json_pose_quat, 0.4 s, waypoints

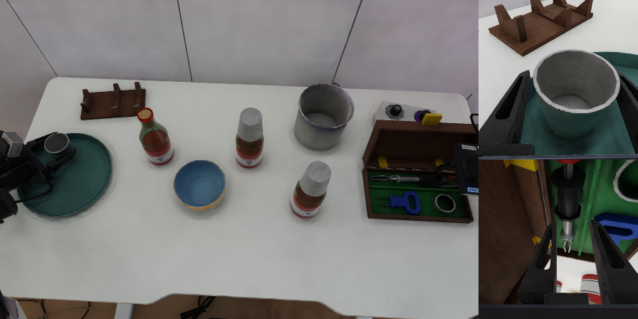R 416 -448 66, 21 28 -94, -98 1 -22, 30. L 484 449 40, 77 -62 -15, -63 -78 3, 72. Camera 52 -4 790, 48 2 -88, 4 -100 0
{"right": {"position": [0.416, -0.448, 0.066], "rotation": [0.178, -0.704, 0.687, 0.022], "gripper": 0.030}, "left": {"position": [0.484, 0.449, 0.040], "rotation": [0.228, 0.719, -0.244, 0.610], "gripper": 0.072}}

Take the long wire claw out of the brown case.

{"left": {"position": [0.484, 0.450, 0.044], "rotation": [0.224, 0.713, -0.248, 0.616], "gripper": 0.073}}
